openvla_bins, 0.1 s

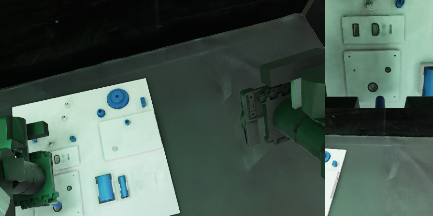R 186 17 563, -23 -37 90, 95 -30 12, 73. L -238 200 635, -1 29 96, 98 -21 7, 13. Camera 757, -2 -42 -91

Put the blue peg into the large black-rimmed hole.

128 128 128 128 128 128 253 127 129 130 128 128 128 0
